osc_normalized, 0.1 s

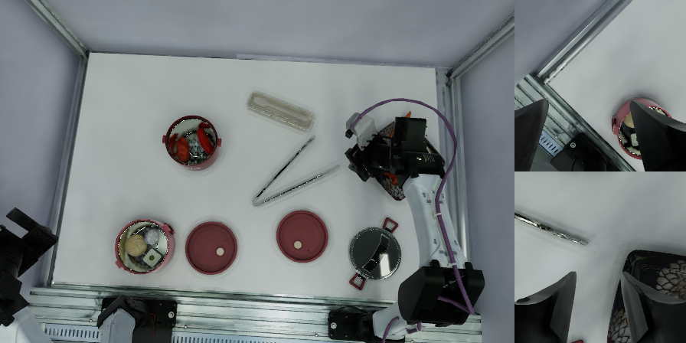R 436 -254 115, 34 46 -82, 78 -63 -2, 50. L 170 488 256, 44 46 -77, 72 -69 0, 90. Camera 197 -1 1009, 21 1 -98, 6 -100 0

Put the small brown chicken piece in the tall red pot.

[-0.011, -0.087, -0.011, 0.012, 0.007, -0.023, -0.12, 0.000, 0.000, 0.000, 0.000, 0.000, 0.000, -1.00]
